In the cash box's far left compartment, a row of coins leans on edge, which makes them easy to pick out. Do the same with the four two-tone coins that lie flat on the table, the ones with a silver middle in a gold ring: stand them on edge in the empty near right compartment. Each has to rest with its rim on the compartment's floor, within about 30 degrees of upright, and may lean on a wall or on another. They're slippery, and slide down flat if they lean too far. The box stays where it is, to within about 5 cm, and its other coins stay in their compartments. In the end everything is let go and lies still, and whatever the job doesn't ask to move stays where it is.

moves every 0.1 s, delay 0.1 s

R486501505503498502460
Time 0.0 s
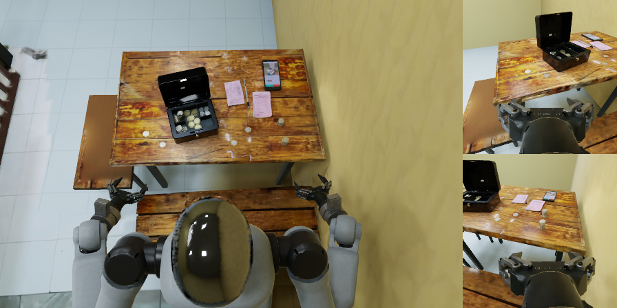C568 R580785342478557579596498529103e577745195 L409782337518557580597502476102e412737187

R471502510506497503460
R465504512506497504460e501499500
R474502509504497503469e510495499
R473504507504496503481
R469504510505496503490
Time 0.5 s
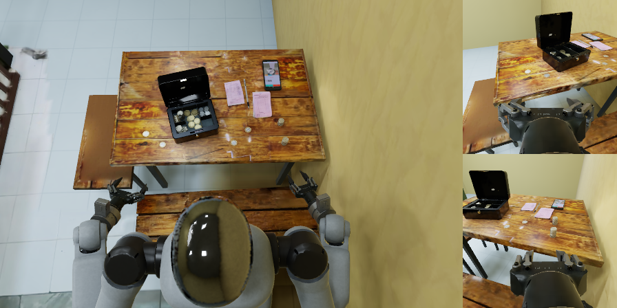C568 R567786346471548583594499534045e577746196 L409782337518557580597502476102e412737187

R465503512506495504500e506505506
R475501509505496503500e510502505
R475503508504496502500
R470502512505495502500
R464501514506494503500
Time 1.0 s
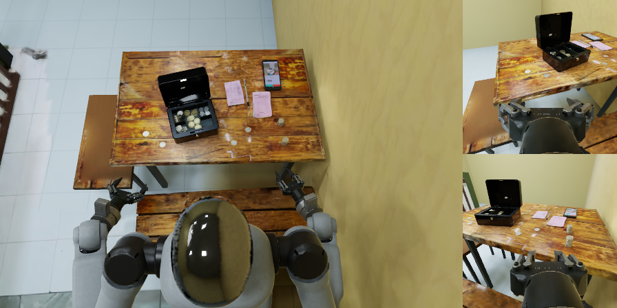C568 R551787351462539584591501541043e579749199 L409782337518557580597502476102e412737187

R475501510504496503500
R475501510503495502500e511508512
R470500513505494502500e513511516
R465500514506492502500
R476502509504495501500
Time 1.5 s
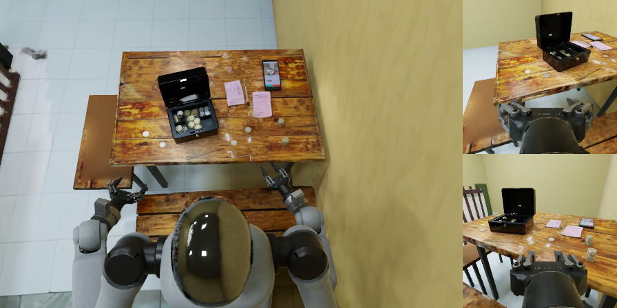C568 R536787357452530583587500550043e581755206 L409782337518557580597502476102e412737187

R476500510504494501500
R470500513505492501500
R466499516505491501500
R476500511503494500500
R476499511504493499500
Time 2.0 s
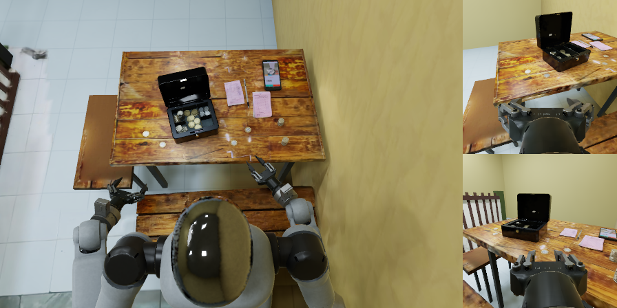C568 R521786363441523578579497561043e583763217 L409782337518557580597502476102e412737187

R470499513505490499500
R466498516506489499500
R478499511504493499500
R478500511503491499500
R471499514504487497500
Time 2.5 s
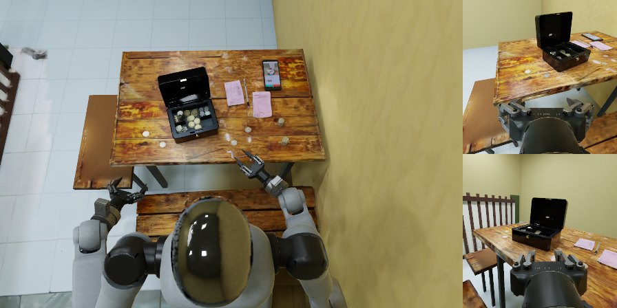C568 R508786367430519569569492572043e585769230 L409782337518557580597502476102e412737187

R473498516505488497500
R473498516506487496500
R470500516506484494500
R482498513504489495500
R486498512503490495500
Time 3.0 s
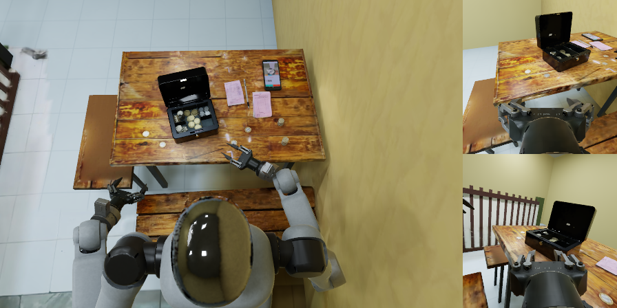C568 R495784374417518553550480584043e588774252 L409782337518557580597502476102e412737187

R480500511504485492500
R480497515506483490500
R484497515506484490500
R487499514505484490500
R489500513505484489500
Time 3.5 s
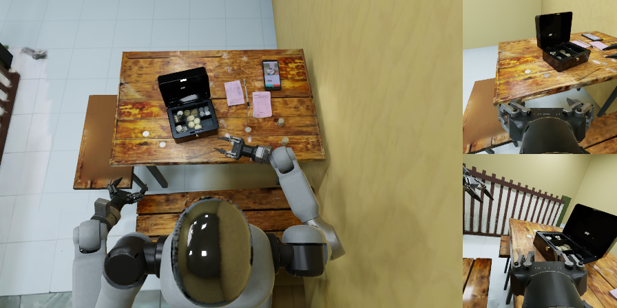C568 R485785378409529529519468593043e590773275 L409782337518557580597502476102e412737187

R492499513505485488500
R493499511505485487500
R496499510505486487500
R497499509505486487500
R498500508505486487500
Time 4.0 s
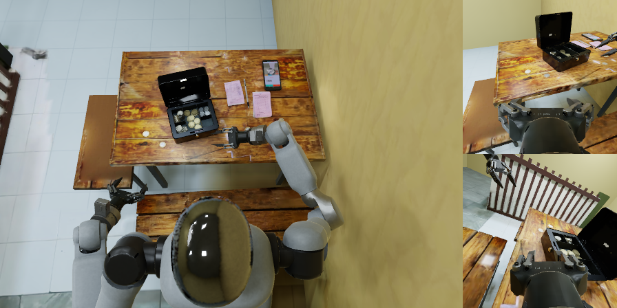C568 R482785382413548508485459590043e589765299 L409782337518557580597502476102e412737187

R499499508506486486500
R501500507506487486500
R502500506506487486500e505468537
R504502505506488485500e508465535
R509503505507489484500
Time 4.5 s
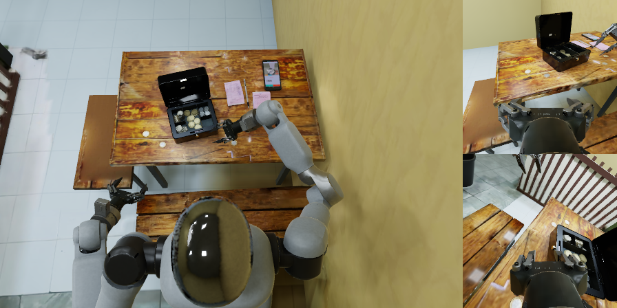C568 R482786384427568495454457578043e587753317 L409782337518557580597502476102e412737187

R510503503507489484500
R508502503507489485500e501469526
R508502502508489485500e504465524
R514504503509489483500
R515504501509490484500
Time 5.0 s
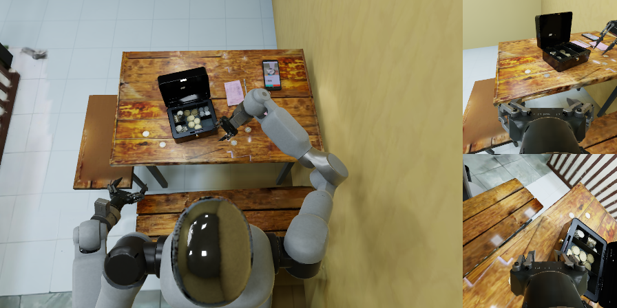C568 R489789386451587494429465561043e588739329 L409782337518557580597502476102e412737187

R511503500509491485500
R512504499510491485500e504469514
R512504498510491485500e507465515
R518506499512492484500
R517507498512493484500
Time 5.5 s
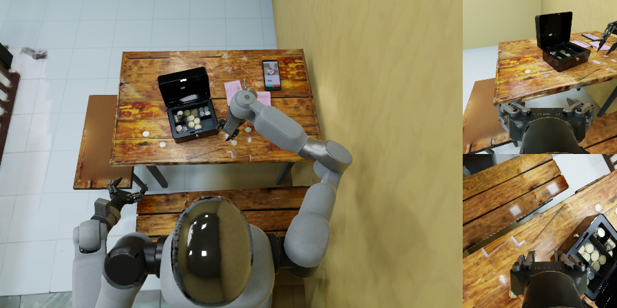C568 R495791386476597506413476544043e588727335 L409782337518557580597502476102e412737187

R516507495512493485500e504477507
R514506496513493486500e504472508
R516506498514494486500
R515508496514494487500
R513509495515495488500e499482506
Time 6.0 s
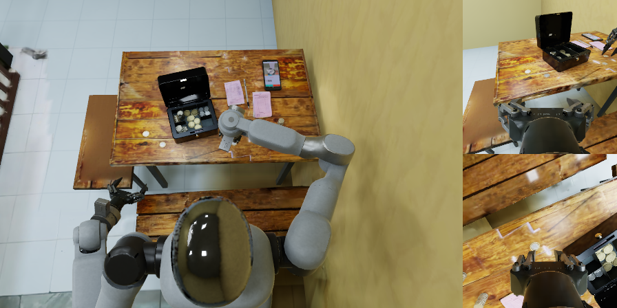C568 R504796386501595532405491530043e589718338 L409782337518557580597502476102e412737187

R510509494514496490500e497477508
R507505496509496493500
R504504497508497494500
R504504500510498494500e490484508
R503506496509497495500e488479510
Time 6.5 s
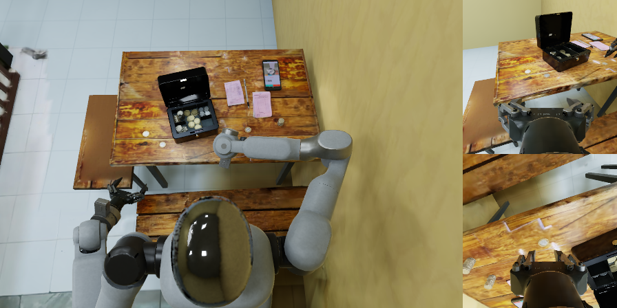C568 R508799385509587548403496525043e587712341 L409782337518557580597502476102e412737187

R504502500507497496500
R502503499508498496500
R501504500511499495500e482492509
R501508496510498495500e479492510
R501504499507498496500
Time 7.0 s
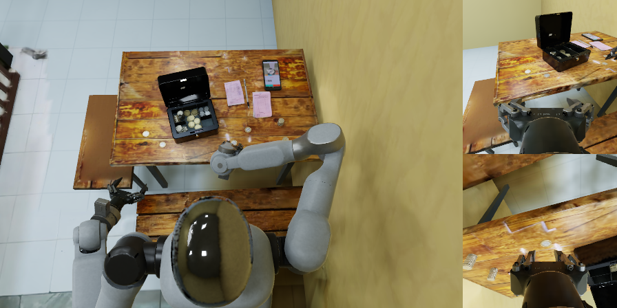C568 R509801385513576563402499522043e581708344 L409782337518557580597502476102e412737187

R501502498502499498500
hold
hold
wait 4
R499506504
R499510506
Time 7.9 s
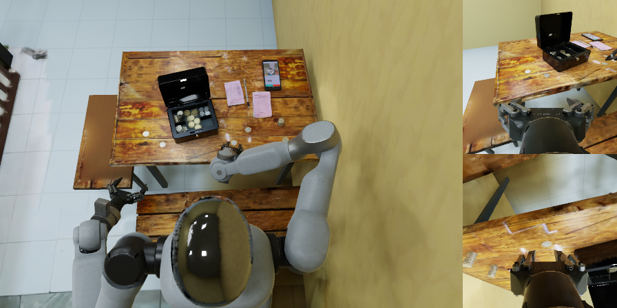C568 R509802385514575565402500521043e578707345 L409782337518557580597502476102e412737187

R499513506
R499511505
R499507503
R499506502
R499507501
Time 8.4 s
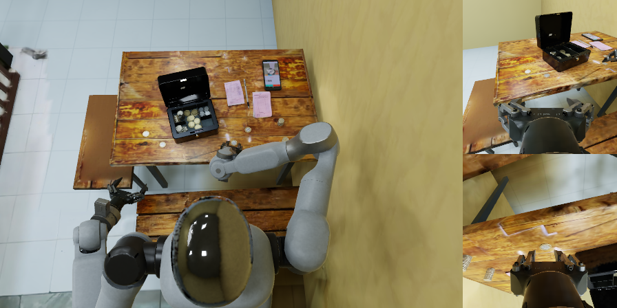C568 R508806388514575565402500521043e577709345 L409782337518557580597502476102e412737187

R500508501
R500507500
R499506500
R499507500
R499505500
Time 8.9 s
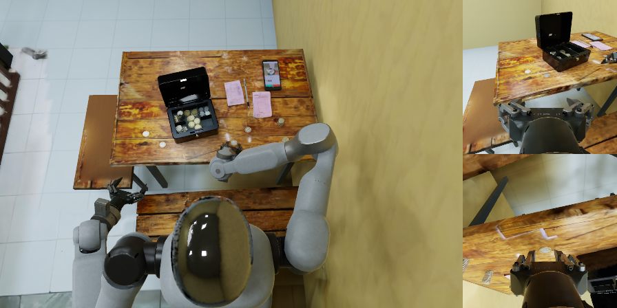C568 R508808388514575565402500521043e576710345 L409782337518557580597502476102e412737187

R500503499
R500503498
R500503498
R500503498
R500503498
R500503498
R500503498
R500503498
R500503498
R500503498
R500503498
R500503498
R500503498500500500460
R500503498500500500460
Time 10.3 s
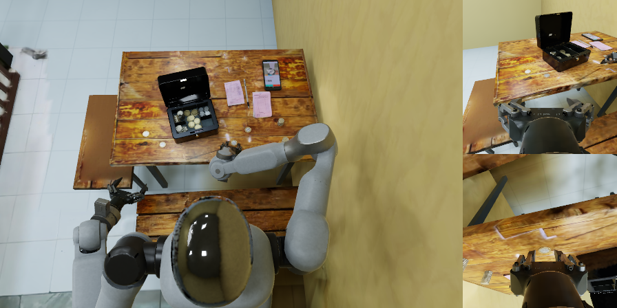C568 R508808389514574565402500522031e576711345 L409782337518557580597502476102e412737187

R500503498499500500469
R500503497499500500470
R500503497499500500470
R500503497499500500470
R500499498
R500494497
R499486498496503504490
R499478502493507508490
